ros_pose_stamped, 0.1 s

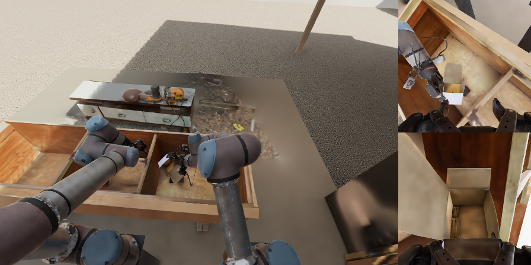R 546 183 331, 39 70 -60, 8 62 78, 77. L 409 310 542, 10 -35 -93, -65 69 -33, 78. Camera -75 -1 1329, 66 1 -75, 5 -100 3
right_pose: {position: {x: 0.5462, y: 0.1832, z: 0.3308}, orientation: {x: 0.123, y: 0.886, z: 0.415, w: 0.164}}
right_gripper: {position: 0.0771}
left_pose: {position: {x: 0.4091, y: 0.3098, z: 0.5421}, orientation: {x: 0.349, y: -0.919, z: 0.184, w: 0.016}}
left_gripper: {position: 0.0777}

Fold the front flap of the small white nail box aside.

right_pose: {position: {x: 0.6094, y: 0.2109, z: 0.2456}, orientation: {x: -0.023, y: 0.912, z: 0.297, w: 0.281}}
right_gripper: {position: 0.0766}
left_gripper: {position: 0.0772}
